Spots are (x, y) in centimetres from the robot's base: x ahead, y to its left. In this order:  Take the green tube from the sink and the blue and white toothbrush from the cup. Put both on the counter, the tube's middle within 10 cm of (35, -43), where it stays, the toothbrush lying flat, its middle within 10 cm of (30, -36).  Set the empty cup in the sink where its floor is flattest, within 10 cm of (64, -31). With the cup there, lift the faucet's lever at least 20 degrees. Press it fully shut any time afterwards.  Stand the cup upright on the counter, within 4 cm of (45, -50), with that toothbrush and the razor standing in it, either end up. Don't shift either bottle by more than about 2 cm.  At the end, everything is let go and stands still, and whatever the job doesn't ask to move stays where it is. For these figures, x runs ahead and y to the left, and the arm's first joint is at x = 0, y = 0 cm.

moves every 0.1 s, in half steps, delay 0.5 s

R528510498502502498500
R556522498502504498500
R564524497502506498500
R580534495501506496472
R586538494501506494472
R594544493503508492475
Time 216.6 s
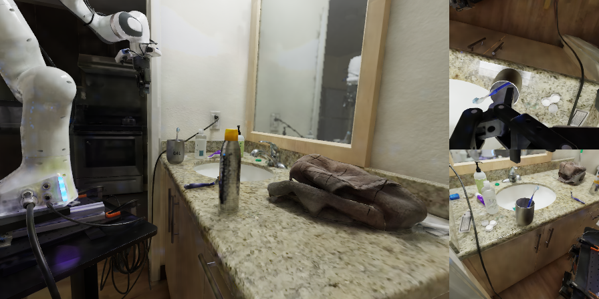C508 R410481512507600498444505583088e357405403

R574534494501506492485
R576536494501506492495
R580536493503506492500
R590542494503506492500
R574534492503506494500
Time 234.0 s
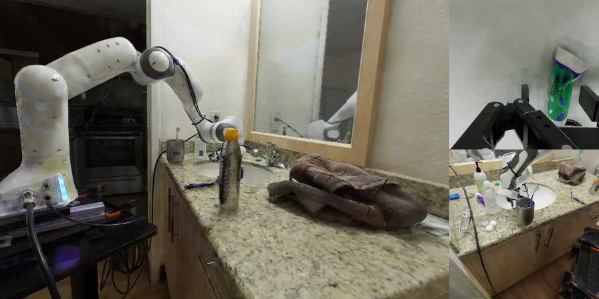C508 R518588513503599490555506583059e432458463

R513510506
R508508503
R506506499
R502502498
hold
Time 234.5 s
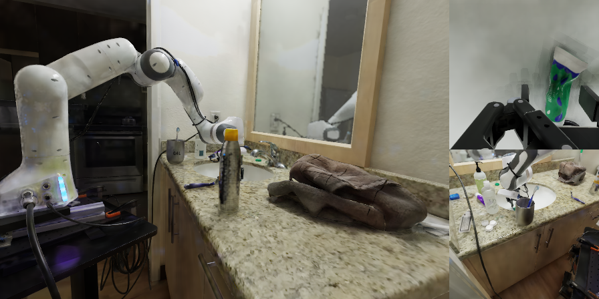C508 R518588514504600491554506584059e433460463

R497496496
R495494497
R495496497
R497496496
R497496496
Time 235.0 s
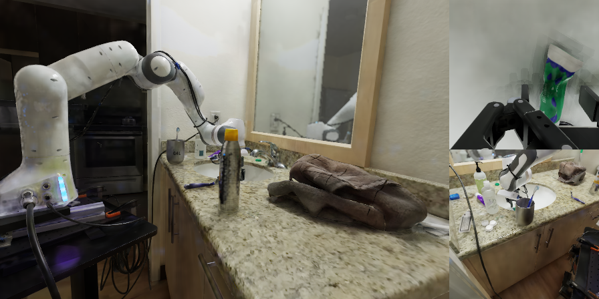C508 R520590515504600492554505584059e434462463

R498496498
R498496498
R498496498
R498496498
R498496498
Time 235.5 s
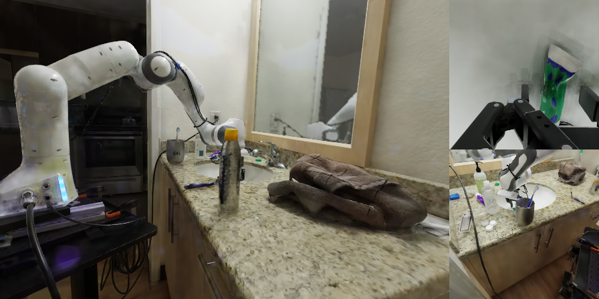C508 R520590515504600491553505584059e434462463

R498496498
R498496498
hold
hold
hold
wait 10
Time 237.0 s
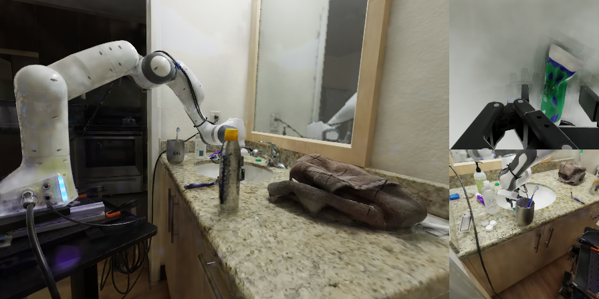C508 R520590514504600491554506584059e434462463

hold
R500502502500500500460
R500502502500500500460
R500502502500500500460
R500502502500500500460
R500502502500500500464
R500502502500500500474
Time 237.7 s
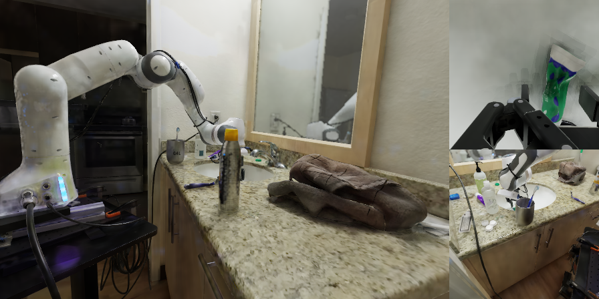C508 R520590514504600491554506584059e434461463

R500502502500500500475
R500502502500500500475
R500502502500500500475
hold
hold
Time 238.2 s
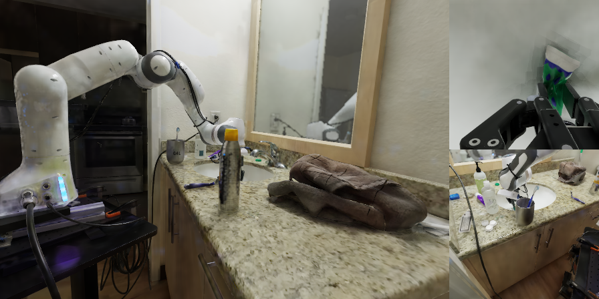C508 R520590514504600491554506584025e434461463

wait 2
R501466504
R499430506
R494384501
R487348492498502500490
R475336463496506499490
R463336436496510499490
R454362397496514499490
R446386368494518499490
R449420362494518499490
R456444369496516499490
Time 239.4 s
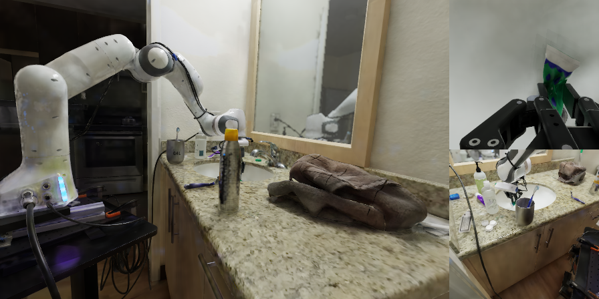C508 R521576516505600492554505584025e431454461

R464460384497514496490
R474474415501510496490
R483478418501510496490
R490478415501510494490
R495474404501512494490
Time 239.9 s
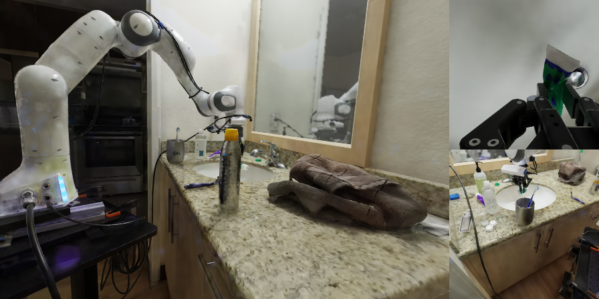C508 R517554502505599488561506579025e423434454

R497476422501510494490
R499476419501510494490
R501478417501510494490
R501480407501512494490
R504482423501510494490
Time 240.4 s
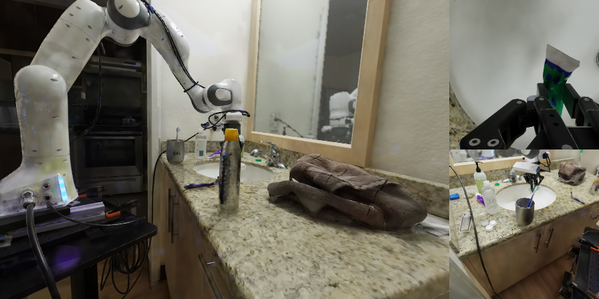C508 R513550485505599486567508574025e418425447

R503482421501510494490
R505482419501510494490
R506482408501510492490
R506482423501508494490
R507484420501508494490
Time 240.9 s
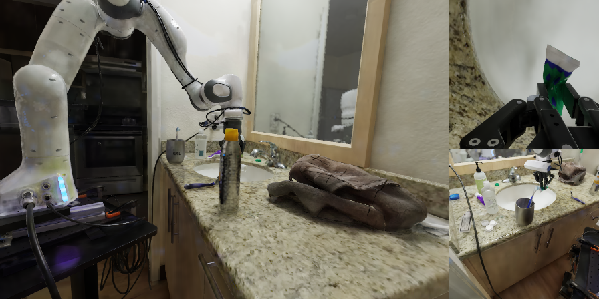C508 R513547467505598484573507568025e415420441

R507486418503510494490
R510486408501510492490
R508488424501506494490
R507490422501506494490
R508492424501506494490
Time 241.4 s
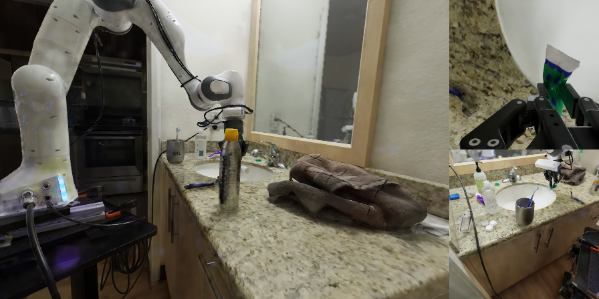C508 R514546452506598482578507562025e414418436

R507492436501504494490
R508498440501504494490
R507502449501502494490
R508504453
R509502462
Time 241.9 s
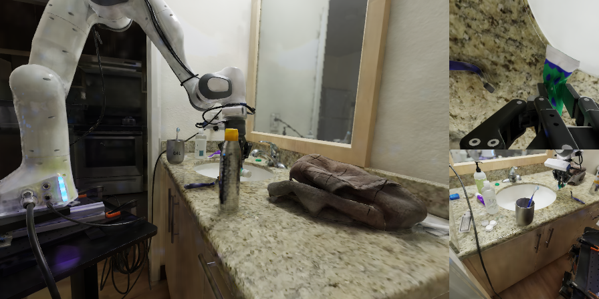C508 R515546439506598481582506557025e413417433

R509506475
R510510483
R511514488502496498490
R513518488
R514520488
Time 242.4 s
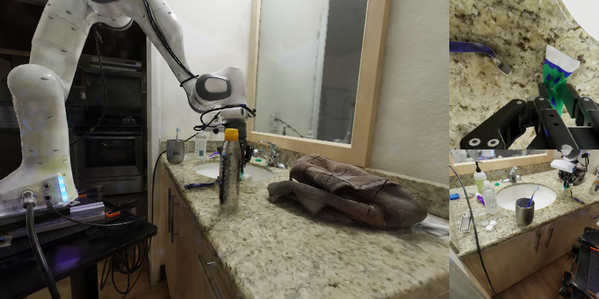C508 R515548428507598480585505552025e414416431

R516522488
R517520490
R517514492
R515508494
R516502496
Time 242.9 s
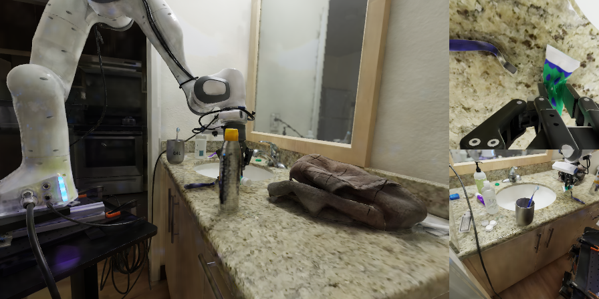C508 R514550426507598480586505552025e415417430

R516500496
R516500496
R516500496
R514500496
R510502499
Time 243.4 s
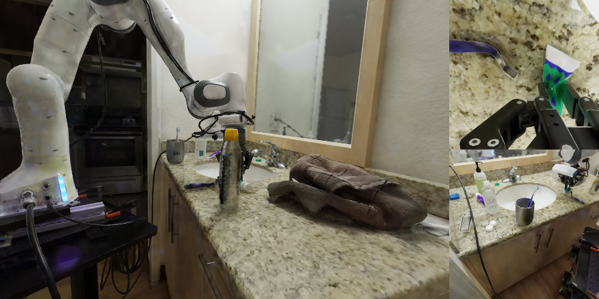C508 R514553425507598479586505552025e416418431

R506502501
R505502503
R505500503
R505500503
R504500501
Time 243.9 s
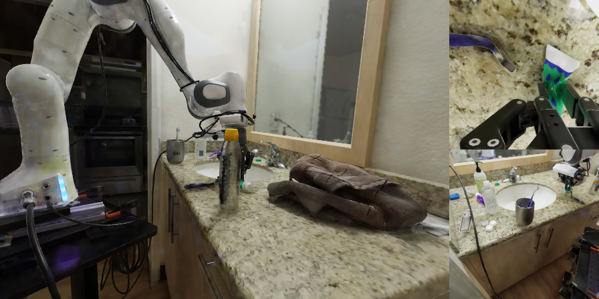C508 R515552424508598480585504553025e416418431

hold
hold
hold
hold
hold
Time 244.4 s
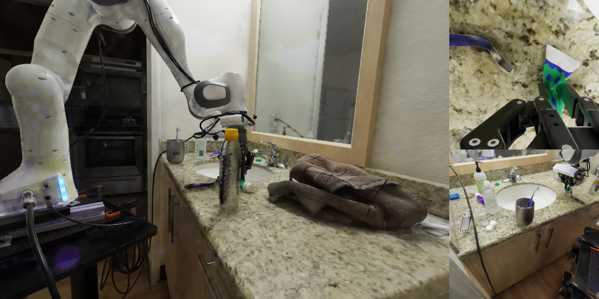C508 R516553425509598481585503553025e417418431

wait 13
R500498500500500500519
R500498500500500498519
R500498500500500498519
R500498500500500498511
hold
hold
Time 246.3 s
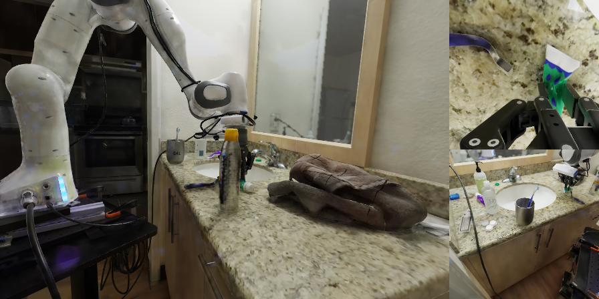C508 R516553425508598481585503553025e417419431

hold
hold
hold
hold
hold
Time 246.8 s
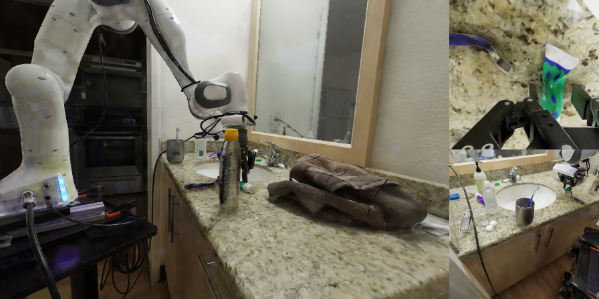C508 R516553425508598481585503553044e417419431

hold
R493466507
R488434516
R467404541500500500505
R444386562498500500505
R429402574
R420426576498500498500
R419450570
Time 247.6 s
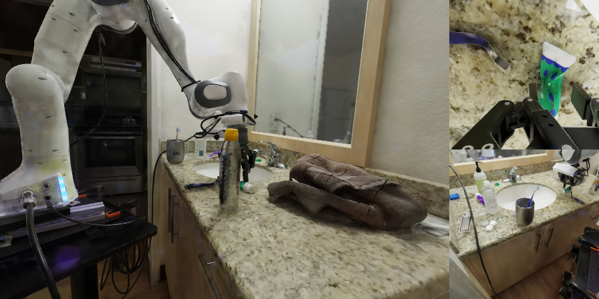C508 R517551425510598481585502553044e416418430

R435472543
R437476543498500500500
R438476545498500498500
R431472556
R440474547
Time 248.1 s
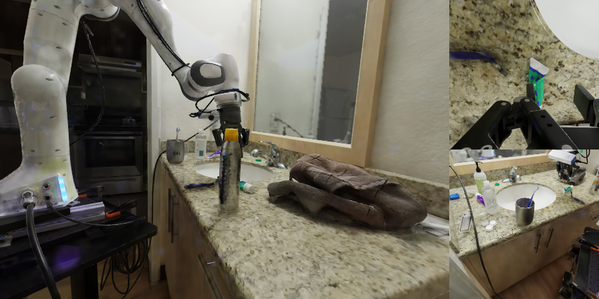C508 R512535437512597481584500554049e405411428

R438470547498498498500
R436466545
R430464550495498497500
R441470538
R439468541
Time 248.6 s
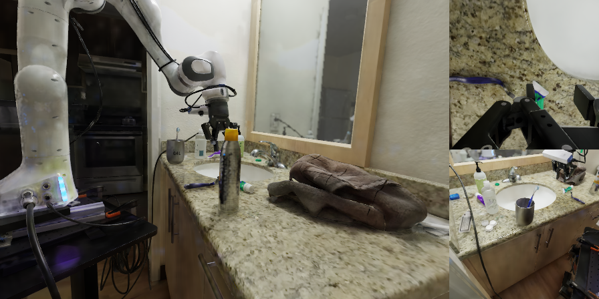C508 R502531448514597481584498554049e396407425

R437466541497500496500
R432462548
R442468536
R440466536495500497500
R439466539495500497500
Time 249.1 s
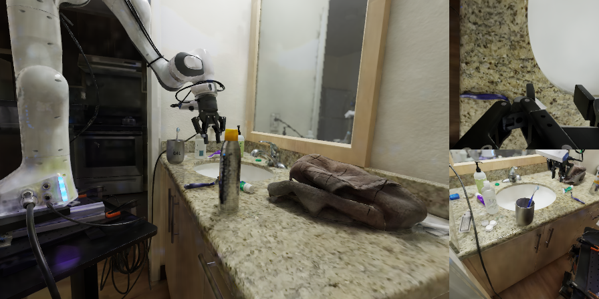C508 R492526459516597481583497556049e389405423

R434462545495500495500
R444468534
R444466534495500497500
R442464534495500497500
R435462543495498495500
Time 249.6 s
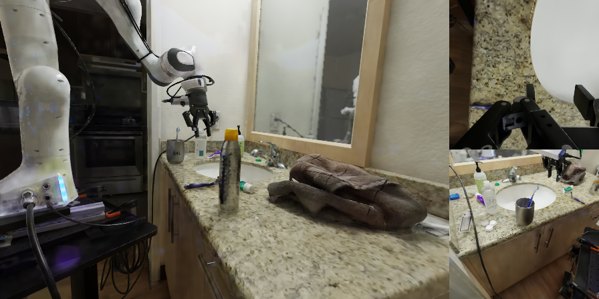C508 R482520469518597482583495556049e382404419

R446468534
R442468536
R441468538495500497500
R436464545497500494500
R447470538
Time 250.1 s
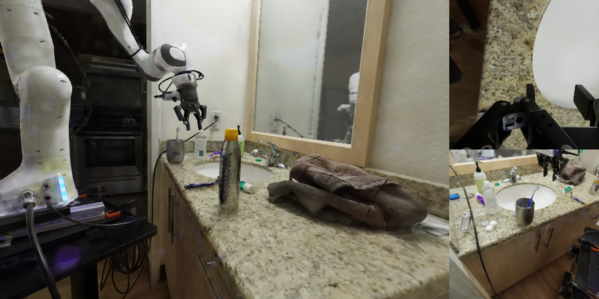C508 R472514479521596482582493557049e377403417

R448472535
R454474533
R456476532496502499500
R460478534
R464480531
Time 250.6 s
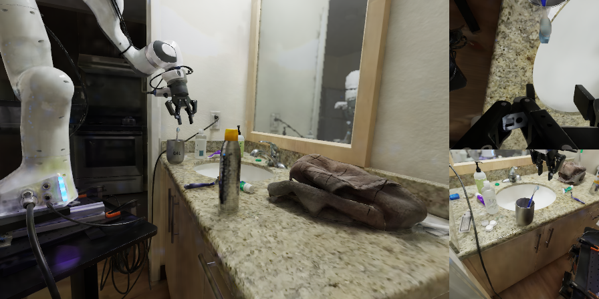C508 R461509488525595481580491559049e373403415

R473484524
R478492519
R482500515498502502500
R484506514
R484512514
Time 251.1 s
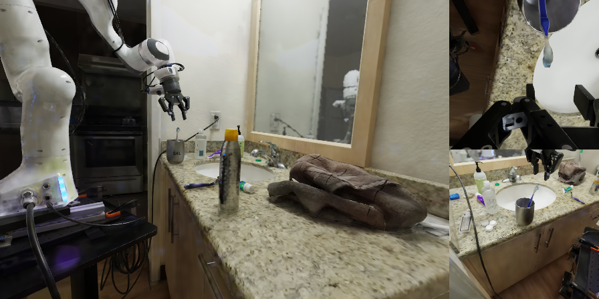C508 R454505494527594481580489559049e370403414

R484516514
R484518514
R487516512
R489514510
R493510509
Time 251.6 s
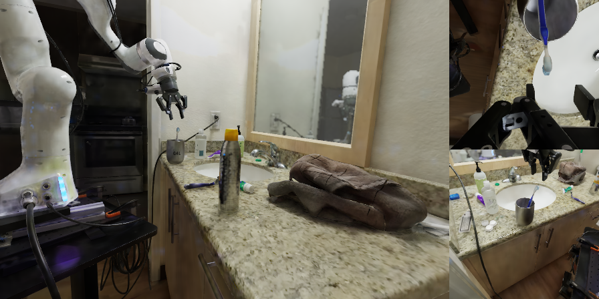C508 R451504497529594481579488560049e370403414

R493510509
R493508509
R493508509
R495508509
R495506507
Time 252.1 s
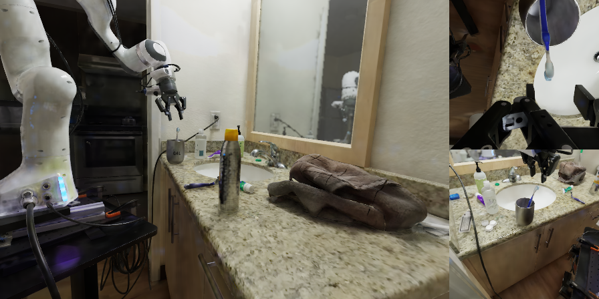C508 R449505498528594481579488560049e370403415

R499502506
R503498504
R505496503
R504496501
R502496500
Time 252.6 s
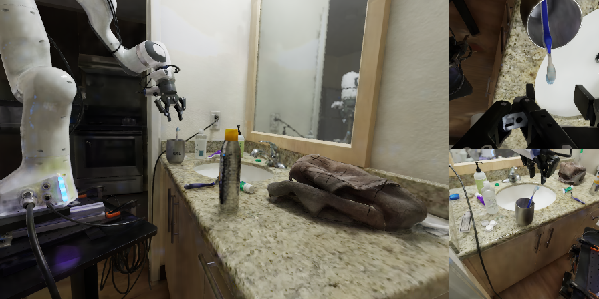C508 R449506498528594480580489559049e371403415

hold
R501500496
R501500496
R501500496
hold
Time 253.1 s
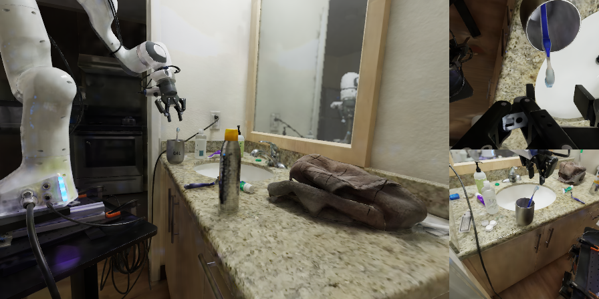C508 R448507499527594480580489559049e371403416

hold
hold
hold
hold
hold
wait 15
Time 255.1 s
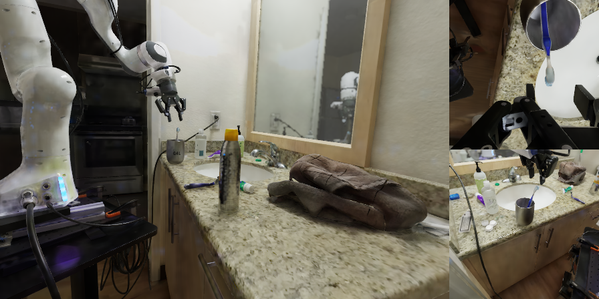C508 R449506499527594480580490559049e371403416

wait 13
R506516497
R511534492
R509534495
R511542494500498498500
R514544496
R515544494501496496500
R515536494501496496500
R515532494501496496500
R514528496503496494500
R513528494503494494500
R513528494501494494500
